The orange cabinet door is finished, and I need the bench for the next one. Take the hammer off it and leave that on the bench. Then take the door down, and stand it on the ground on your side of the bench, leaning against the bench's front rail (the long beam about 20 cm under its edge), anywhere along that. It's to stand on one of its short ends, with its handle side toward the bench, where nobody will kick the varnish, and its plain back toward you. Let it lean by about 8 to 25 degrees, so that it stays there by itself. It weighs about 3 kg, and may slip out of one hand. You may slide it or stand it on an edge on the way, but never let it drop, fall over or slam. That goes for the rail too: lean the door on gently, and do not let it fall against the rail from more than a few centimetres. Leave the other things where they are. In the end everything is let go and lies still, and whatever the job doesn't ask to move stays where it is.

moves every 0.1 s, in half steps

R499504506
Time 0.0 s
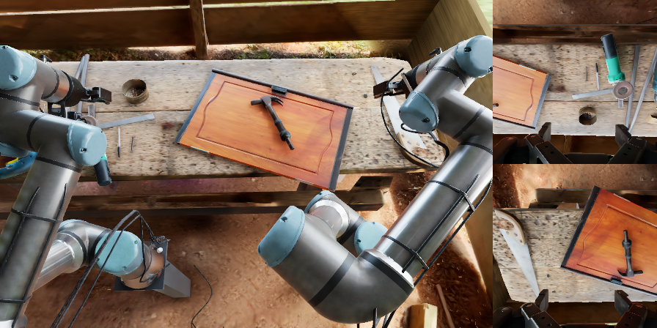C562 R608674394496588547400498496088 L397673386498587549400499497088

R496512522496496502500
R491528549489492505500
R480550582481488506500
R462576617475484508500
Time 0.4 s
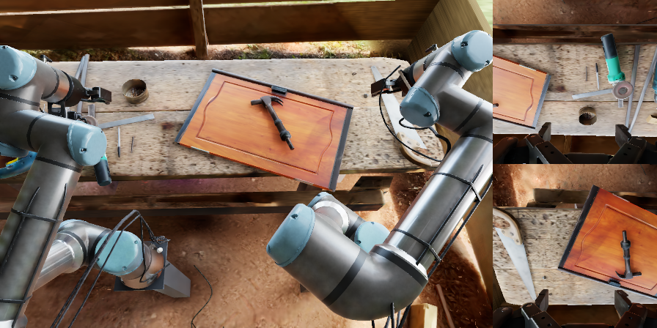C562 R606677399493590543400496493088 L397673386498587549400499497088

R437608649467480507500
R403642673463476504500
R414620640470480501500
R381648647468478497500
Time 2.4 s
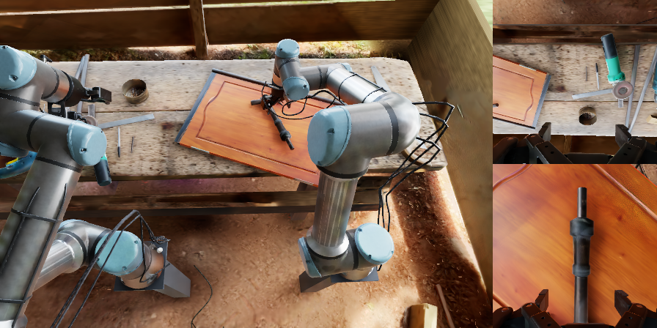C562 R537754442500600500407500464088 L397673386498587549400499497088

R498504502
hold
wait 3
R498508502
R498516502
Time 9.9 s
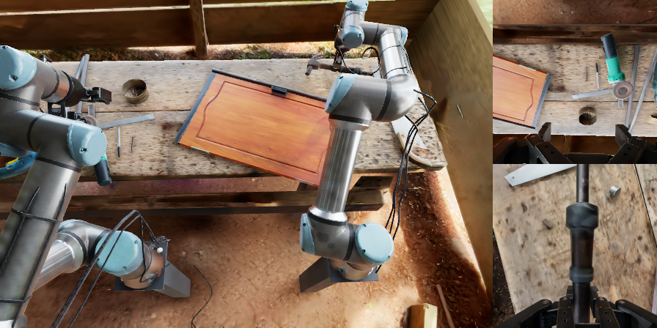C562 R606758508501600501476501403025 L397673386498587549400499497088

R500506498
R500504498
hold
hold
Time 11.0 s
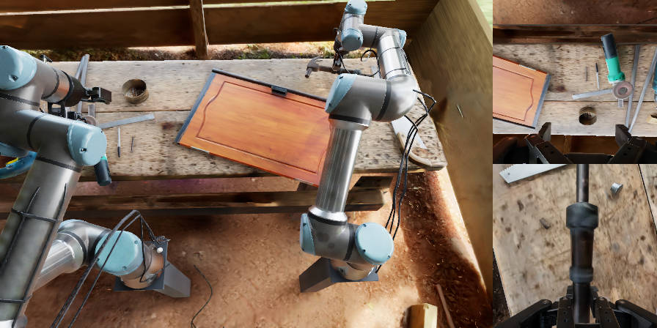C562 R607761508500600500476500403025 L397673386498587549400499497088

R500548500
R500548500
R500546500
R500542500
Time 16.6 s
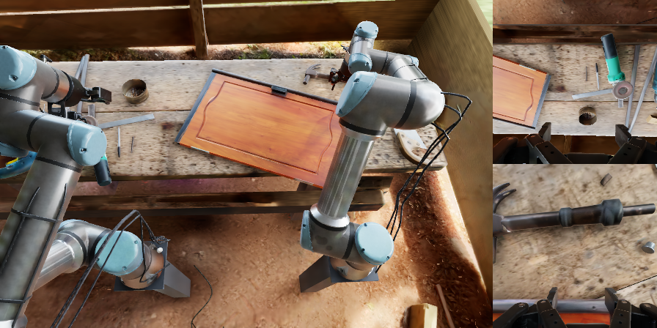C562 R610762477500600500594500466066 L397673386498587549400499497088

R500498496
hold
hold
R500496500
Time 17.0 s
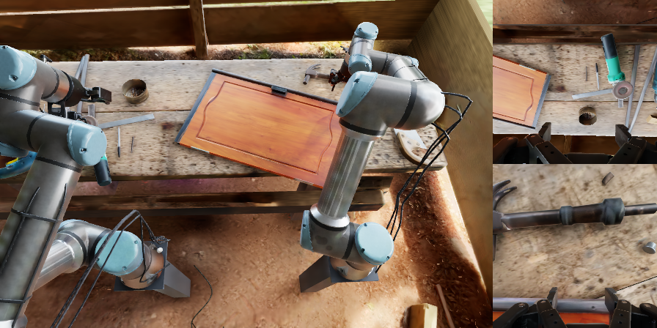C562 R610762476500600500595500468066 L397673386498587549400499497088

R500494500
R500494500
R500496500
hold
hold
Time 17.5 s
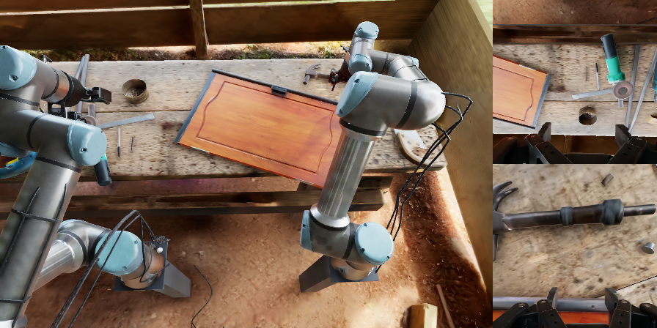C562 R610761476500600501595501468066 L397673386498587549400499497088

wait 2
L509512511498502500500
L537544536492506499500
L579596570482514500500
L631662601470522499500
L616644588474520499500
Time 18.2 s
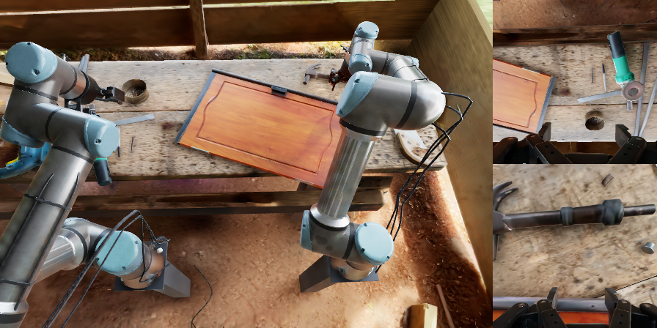C562 R610761476500600501595501468066 L405682393500590544400499502088

L650694593466524501500
L614652564474518501500
L649704561468524503500
L614660541474518503500
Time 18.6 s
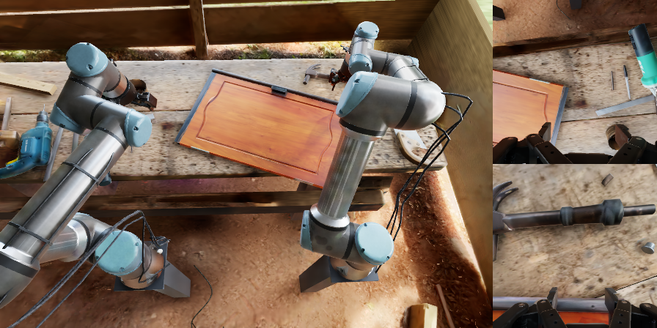C562 R610761476500600501595501468066 L421703402503595532401500511088

L646712530467524505500
L611666517474518503500
L635712501467522505500
L641742480463526508500
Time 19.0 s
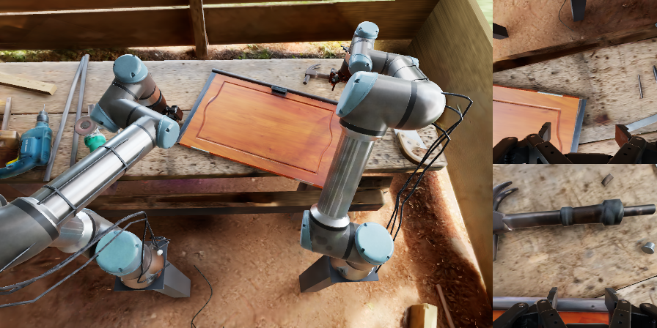C562 R610761476500600501595501468066 L436726405504598520402500520088

L615700477469520507500
L611708459469522509500
L593686451473518507500
L573654453477516508500
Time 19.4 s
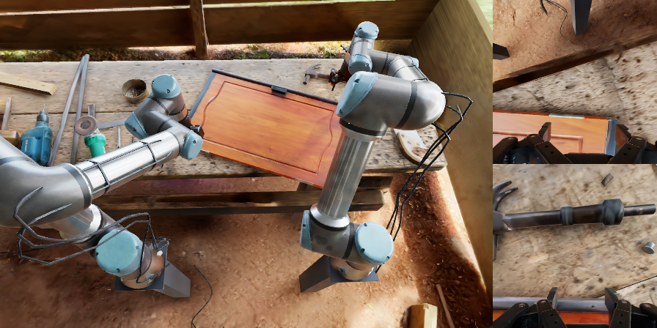C562 R610761476500600501595501468066 L450751402502600506404500528088

L550610463483510504500
L529568475490506503500
L514536485494504501500
L507518493
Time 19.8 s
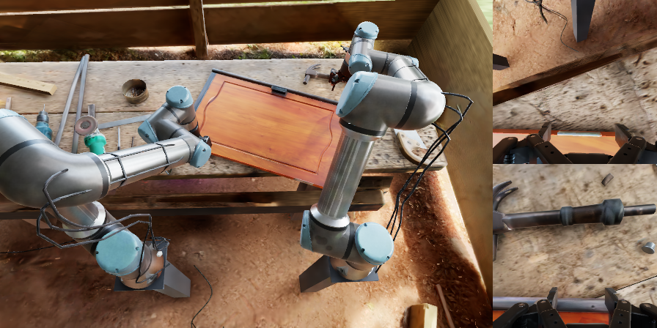C562 R610761476500600501595501468066 L454761398500600501405500532088

L502510496
L502506496
hold
hold
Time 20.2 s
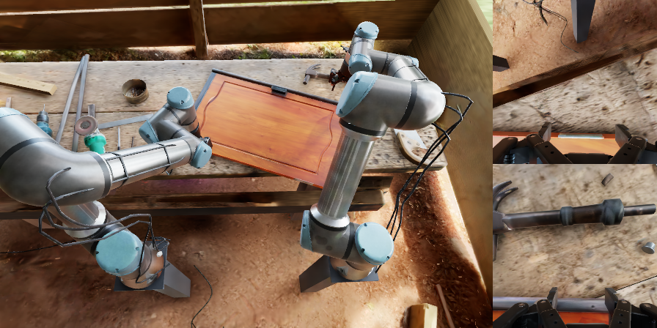C562 R610761476500600501595501468066 L455762398500600500405500532088

hold
hold
hold
R498510502 L500508502500498500478
R496522502 L500520502500498500478
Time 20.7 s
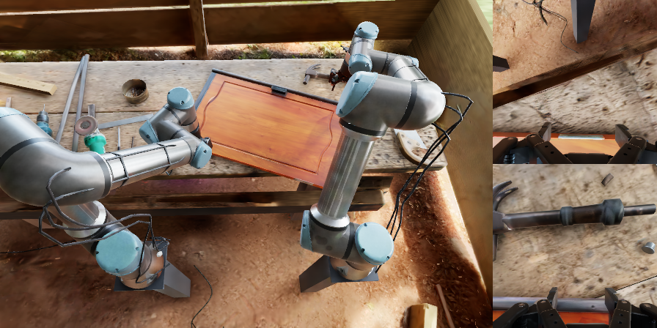C562 R610762476500600501595501468066 L455762398500600500405500532088

R496532502 L500532502500498500478
R494542501498498500500 L500540502
R494536499 L500534502500498500489
R494538499 L500536504
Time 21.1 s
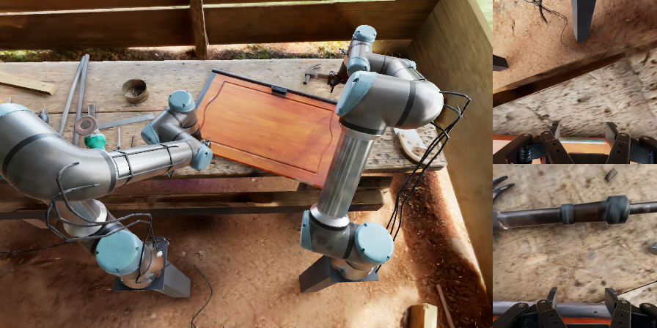C562 R609766477500600501595500468066 L455766398500600500405500532066

R496540498 L500538504
R496544496 L497542506
R496548496 L497546506
R501542488500502500500 L493540511500502500500
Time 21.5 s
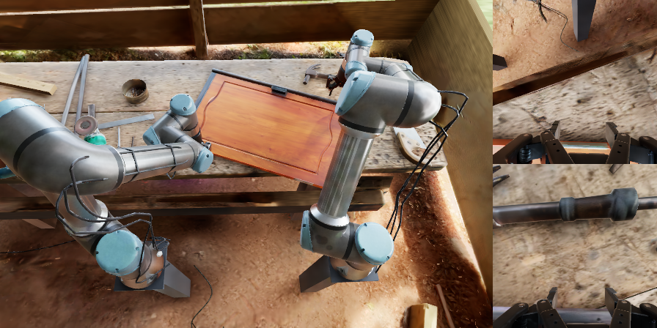C562 R609770476500600500595500468066 L455771398500600500405500532066

R506534480500506500500 L490532517500506500500
R509522473500508500500 L487520525500508500500
R513514467500512500500 L485512529500510500500
R511506467500512500500 L485506531500510500500
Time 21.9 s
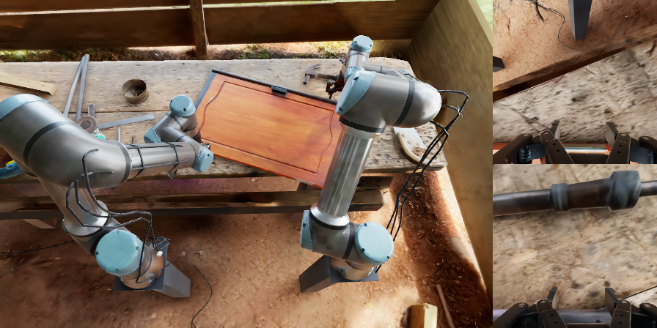C562 R610774473500600500594500466066 L454774401500600500406500534066

R509498469502510498500 L483502526500510500500
R507498467500510500500 L482500522500510500500
R503498466500508500500 L482500520500508500500
R502498462500510500500 L480498520500510500500
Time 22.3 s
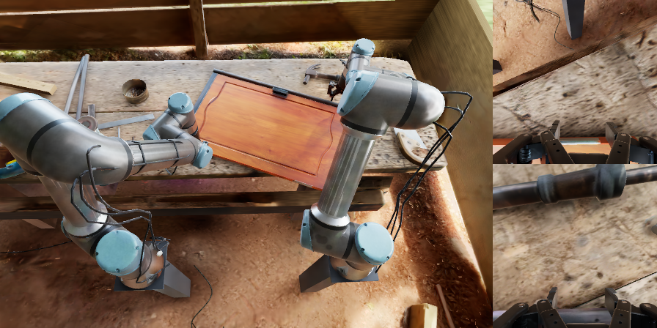C562 R611774470500600500592500462066 L452774403500600500408500538066

R500498458500512500500 L478498524500510500500
R499498454500512500500 L475498526502512500500
R499498452500512500500 L475498528502512500500
R499498450500514500500 L475498530502512500500
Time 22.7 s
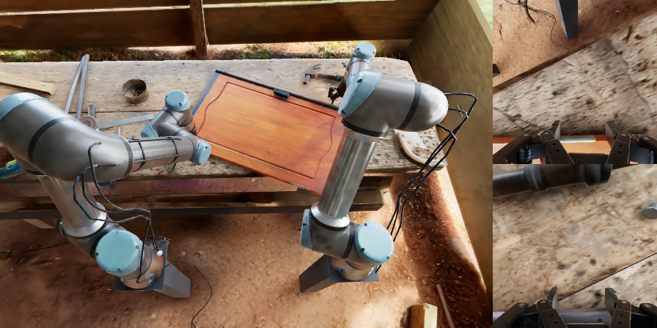C562 R611774465500600500590500457066 L449774406500600500410500543066

R499498448500514500500 L473498531502514500500
R499498448500514500500 L473498531500514500500
R499498450500514500500 L473498529500514500500
R497498449500512500500 L475498532500512500500
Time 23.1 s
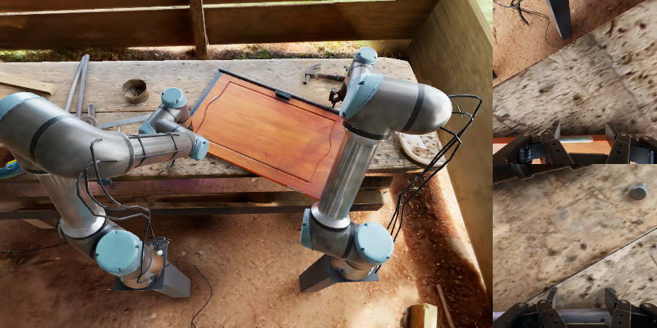C562 R611774459500600500588500452066 L446774409500600500412500548066

R495498449500512500500 L477498532500512500500
R495498449500512500500 L477498532502512500500
R493498449500514500500 L477498532502512500500
R493498449500514500500 L477498532502514500500
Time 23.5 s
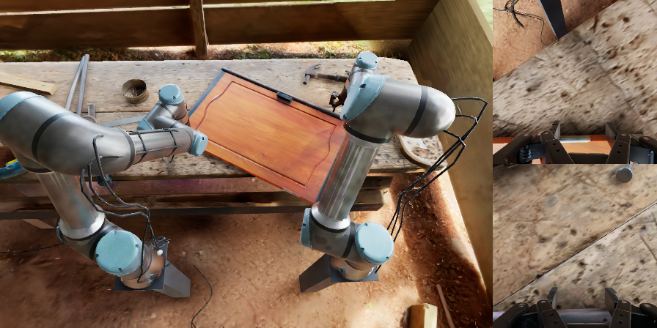C562 R610774453500600501585500448066 L443774412500600500415500552066

R493498449500514500500 L477498534502514500500
R493498449500514500500 L477498534500514500500
R493498449500512500500 L477498534500512500500
R491498449500512500500 L479498534500512500500
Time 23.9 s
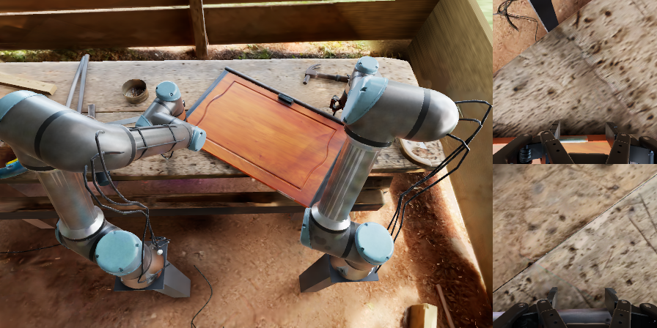C562 R610774447500600501582500443066 L440774416500600500418500557066

R489498449500512500500 L479498534500512500500
R489498449500514500500 L481498534500512500500
R487498450500514500500 L481498534500514500500
R487498450500514502500 L481498534500514500500
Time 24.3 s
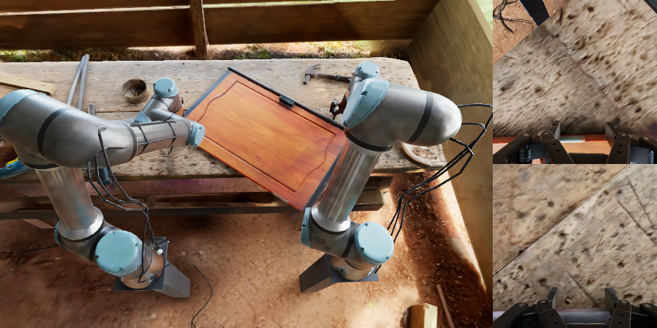C562 R609774441501600501579500439066 L437774419500600500421500561066

R487498450500514502500 L481498534502514500500
R487500450500514502500 L480498536502514500500
R487500450500514500500 L481498534502512498500
R485500450500514500500 L480498536500512500500
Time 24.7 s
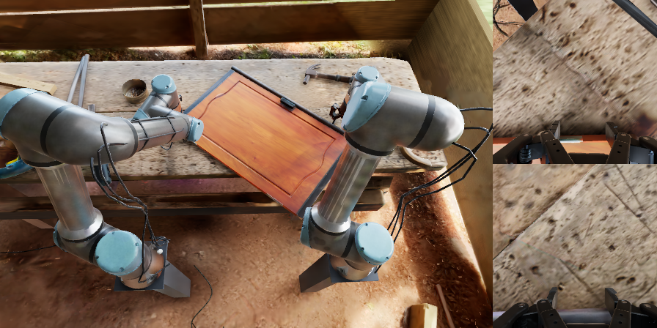C562 R607774435500600501575500434066 L435774423500600500425500566066

R485498450500512500500 L482498536500512500500
R483498450500512500500 L482498536500512500500
R483498452500512500500 L484498537500514500500
R483498452500514500500 L484498537500514500500
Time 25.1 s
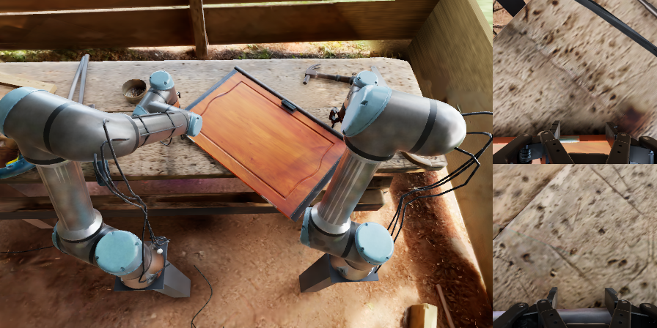C562 R606774430500600501572500430066 L433774427500600500428500570066

R481500452500514500500 L484498537500514500500
R481500452500514500500 L484498537502514500500
R481500452500512500500 L484498537502512498500
R486500462500510500500 L487498529502510498500
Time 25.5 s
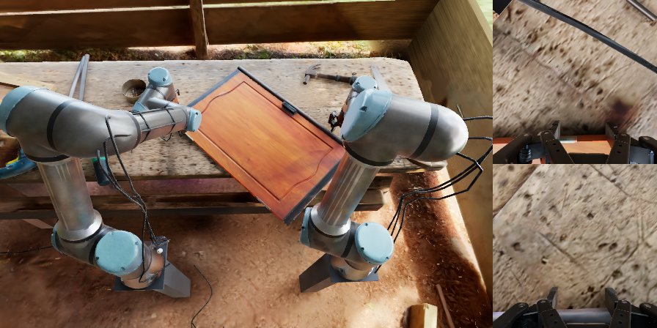C562 R604774424501600501568500426066 L431774431500600500432500574066

R485500466500508502500 L489498527500508500500
R485498468500508502500 L491498527500508500500
R485498470500508502500 L491498525500508500500
R483498470500508500500 L491498525500508500500
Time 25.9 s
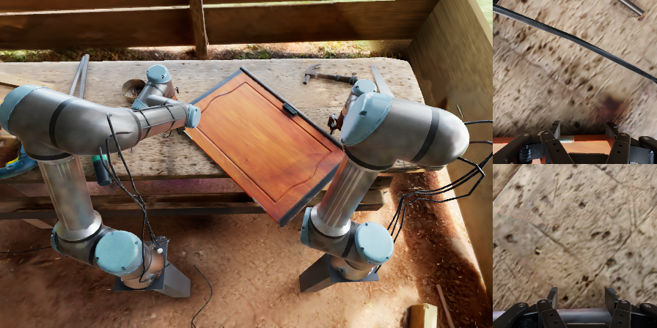C562 R602774420500600501565500424066 L430774434500600500435500576066

R485500472500508500500 L491498525500508500500
R484500474500508500500 L494498523500508500500
R486500477500508500500 L494498522500506500500
R486500477500506500500 L494498520502506500500
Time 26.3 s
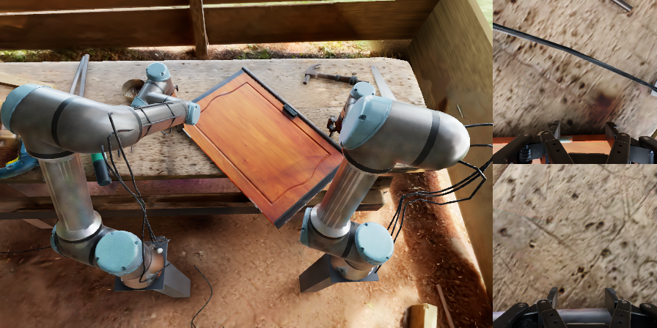C562 R601774417500600501562500422066 L429774436500600500437500578066

R488498479 L494498518
R488498481500504500500 L496498516502504500500
R490498483 L496498516502504500500
R491500485500504500500 L496498516
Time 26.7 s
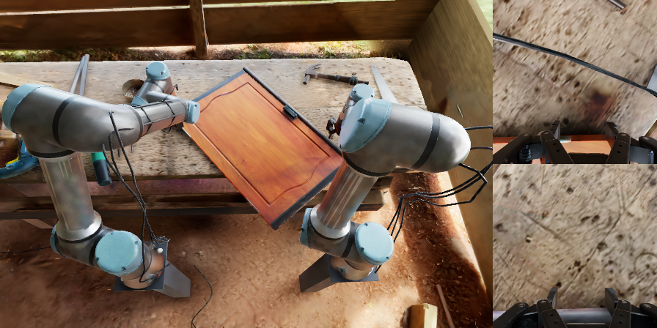C562 R600774415501600501561500421066 L428774438500600500439499579066

R491500485 L497498514500504500500
R491500487 L497498512
R493500489500504502500 L497498512
R493500489 L497498510500504500500
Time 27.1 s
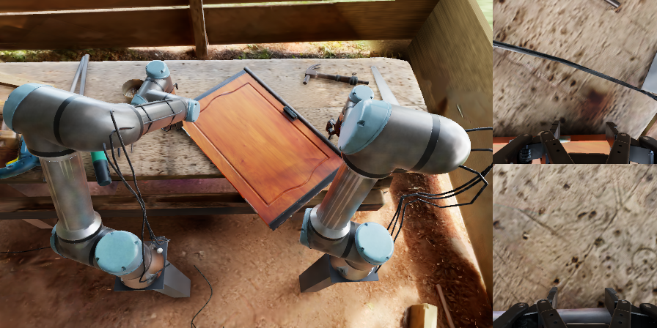C562 R599774414501600501560500420066 L428774439500600500440500580066

R493500489 L497498510
R493500489 L497498510
R493500489 L497498510
R493500491500502500500 L499498510
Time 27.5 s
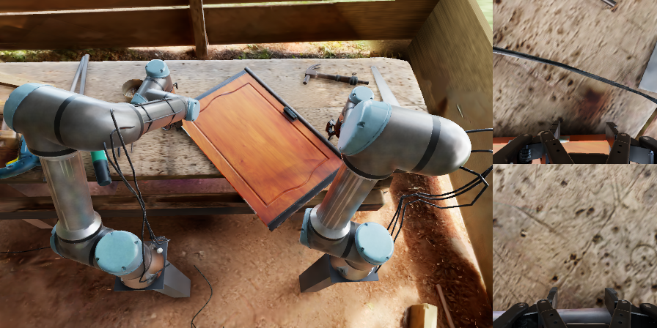C562 R599774413500600501559500419066 L428774440500600500441500581066

R493498491 L499498510500502498500
R493498491 L499498510
R493498491500504500500 L497498508
R493500491 L497498508
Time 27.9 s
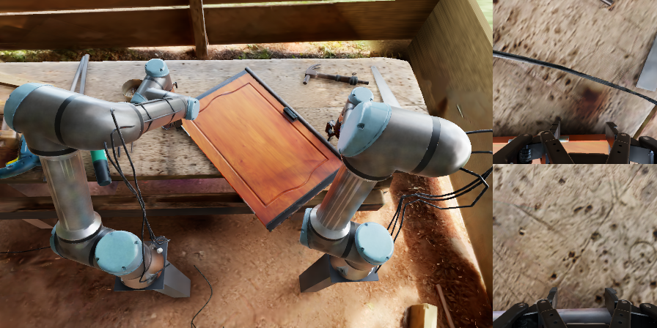C562 R598774412500600501558500419066 L427774441500600500442500581066

R495500491 L497500508500502500500
R495500493 L499500506
R497500494 L499500506
R496500496 L500498504
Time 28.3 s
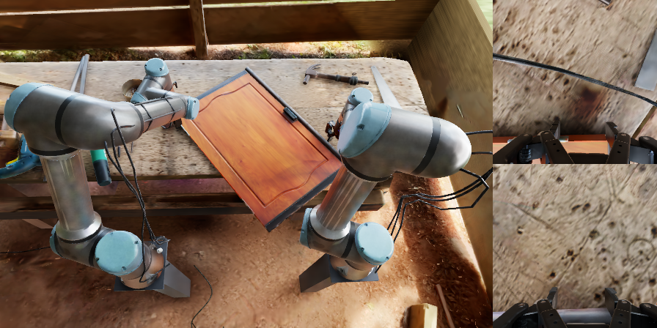C562 R598774411500600501557500418066 L427774441500600500442500582066

R496500496 L500498504
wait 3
R507498491 L502498500
R516498483 L502500496
R525498474 L503500494
R531498471 L503500490
R533498469 L505498488
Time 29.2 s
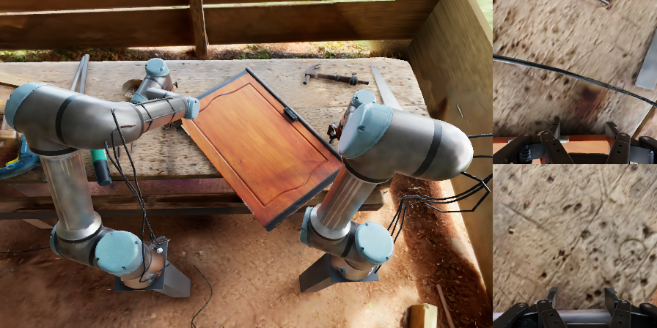C562 R600774408500600500557500418066 L428774441500600500442500582066

R535498467 L503498488
R535498467 L503498488
R533498471 L503498488
R531498469 L505498488
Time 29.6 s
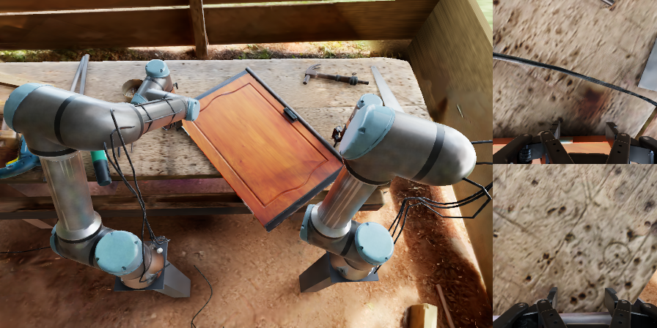C562 R604774405500600500557500418066 L428774440500600500442500582066

R529498467 L505498488
R528498465 L507498487
R528498461 L507498487
R528500461 L507498487
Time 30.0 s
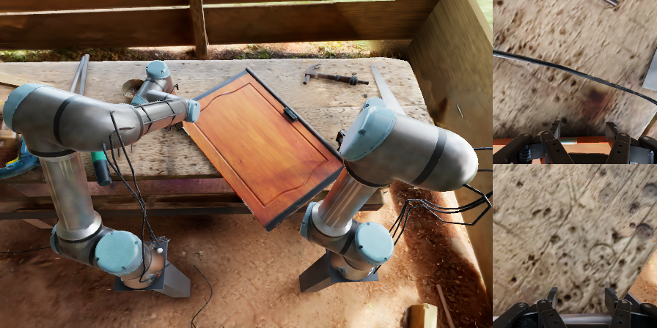C562 R608774400500600500557500418066 L429774438500600500442500582066

R528500461 L507498487
R528500461 L507498487502502500500
R528498461 L507498487
R524498460500508500500 L509498487
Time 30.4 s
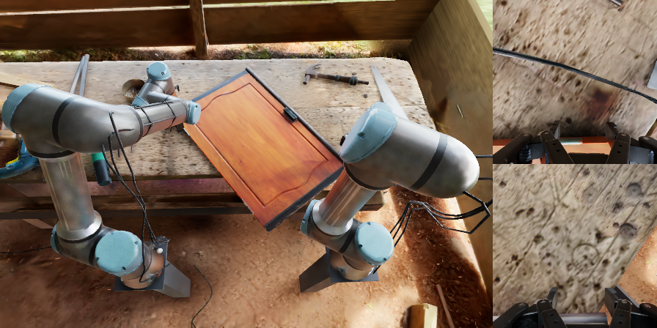C562 R611775396500600500557500418066 L430774437500600500443500582066

R522498460500516500500 L509498489
R516498461500532500500 L509500489
R510498461500544500500 L509500489
R501500466500554500500 L509500489
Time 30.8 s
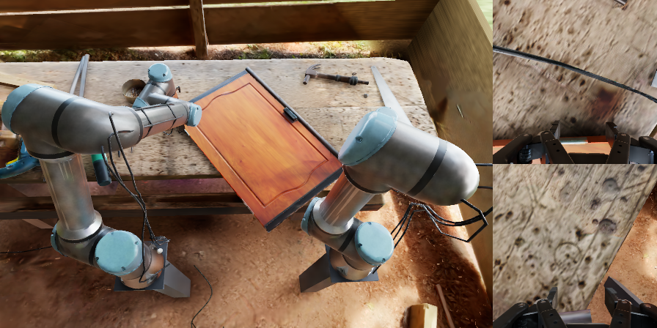C562 R613774391500600500548500412066 L431774436500600501443499582066

R493500469500562500500 L509498489
R486500479500562500500 L509498489
R481498486500560500500 L511498491
R474498499500546500500 L511498491
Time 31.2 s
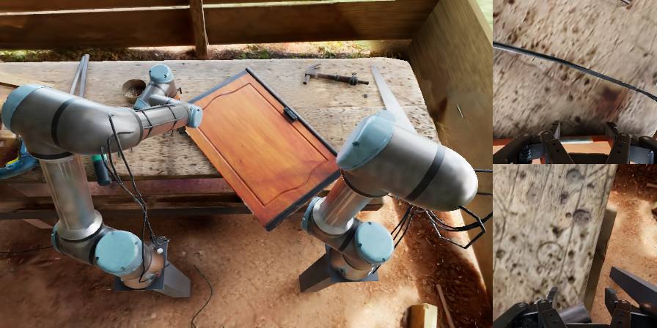C562 R612775388500600500524500403066 L432774434500600501443499582066

R469498511500532500500 L511498491
R468498515500520500500 L509498493
R467498507500514500500 L504498502500504500500
R467500493500512500500 L499498514500506500500
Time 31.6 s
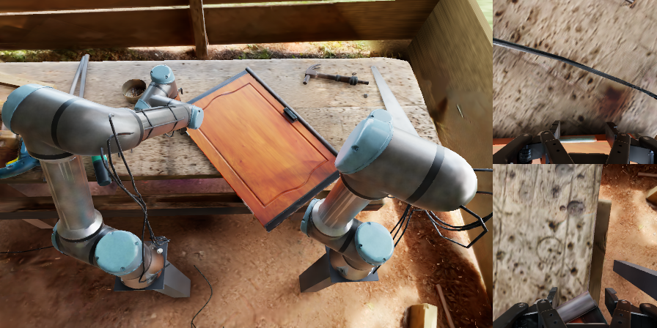C562 R609774389500600500514500401066 L433774434500600501444499583066

R466500481500512500500 L494498523500508500500
R463500472500512500500 L491498533500510500500
R461500468500512500500 L489500535500512500500
R461500466500512500500 L486500537500512500500
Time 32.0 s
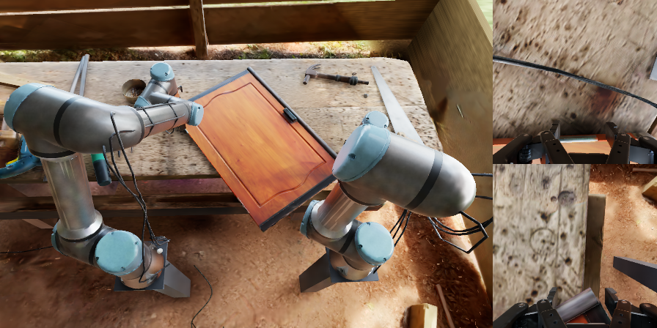C562 R605774386500600500508500400066 L432774437500600501447499585066

R461500464500512500500 L486500537500512500500
R461500464500512500500 L486500537500512498500
R461502464500510500500 L488500537500512500500
R461502466500510502500 L488500537500512500500
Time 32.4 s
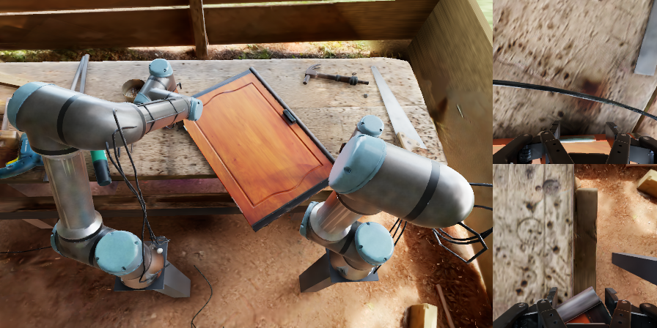C562 R601774382501600500503500400066 L430774441500600501451499587066

R459502466500510502500 L488500537500512500500
R459500466500512502500 L490500537500512500500
R457500466500512502500 L488500537500512500500
R457500466500512500500 L490500537500512500500
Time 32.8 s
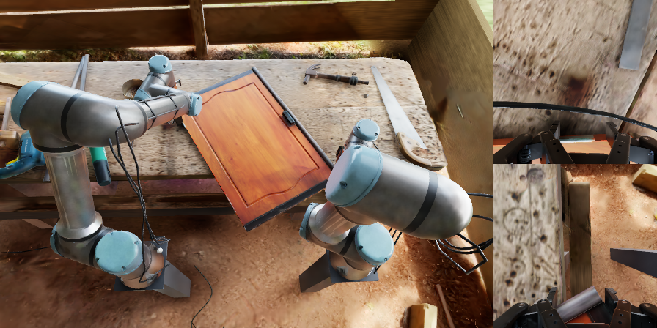C562 R596774379500600500499500400066 L429774446500600501456499590066

R457500466500512500500 L490500539500512500500
R459500468500512500500 L490500537500510500500
R459500470500512500500 L490500537498510500500
R457500470500512500500 L492500537498510500500
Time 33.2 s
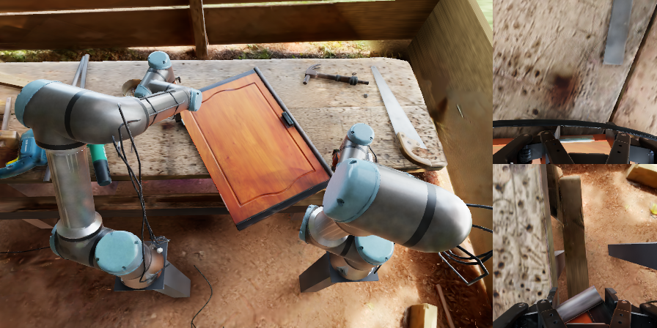C562 R591774375501600500493500400066 L428774450500600501460499592066

R457500470500512500500 L492500537500512500500
R457502470500512502500 L492500537500512500500
R457502472500510502500 L492500539500512500500
R455502471500510502500 L492500539500512500500
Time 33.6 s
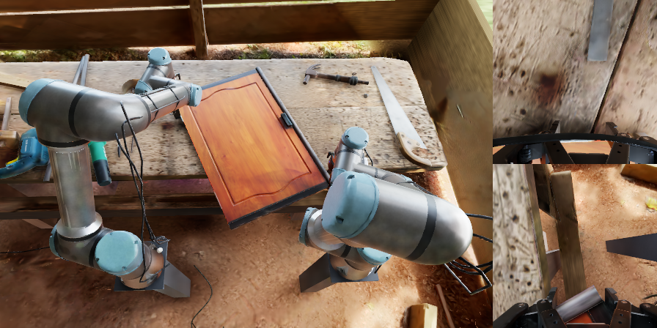C562 R587774372501600500488501401066 L427774455500600501465499594066

R455500471500510502500 L494500540500512500500
R455500471500512500500 L494500538500512500500
R455500471500512500500 L494500538500512500500
R454500473500512500500 L496500538500512500500
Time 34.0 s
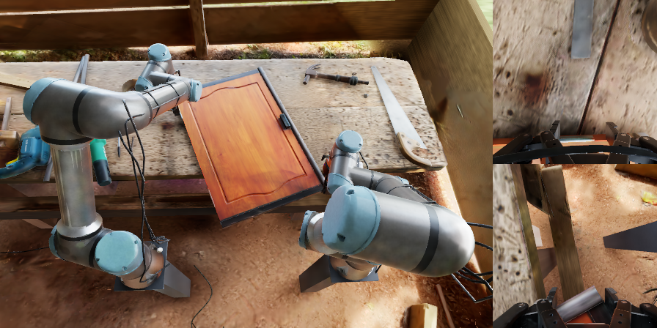C562 R581774368500600500484500401066 L427774460500600501470499595066

R454500473500512500500 L496500538500512500500
R454500475500512500500 L496500538500512500500
R454500475500512502500 L498500538500512500500
R454500475500512502500 L498500538500512500500
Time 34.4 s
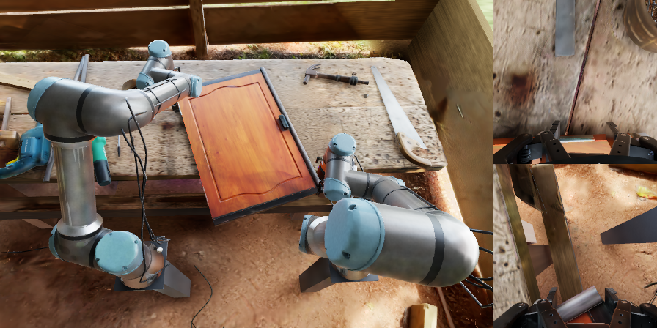C562 R576774365501600500479500402066 L426774464499600501475499597066

R454500475500512502500 L498500540500512500500
R454500477500510500500 L498500538500512500500
R452500477500510500500 L498500538498512500500
R452500477500510500500 L498500538498510500500
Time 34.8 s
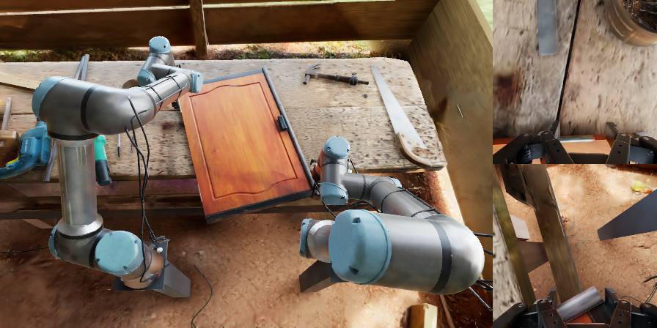C562 R571774363500600500474500403066 L426774469499600501480499598066

R452500479500512500500 L500500538498510500500
R452500479500512500500 L500500538500510500500
R452500481500512502500 L500500538500512498500
R452500481500512502500 L500502538500512498500
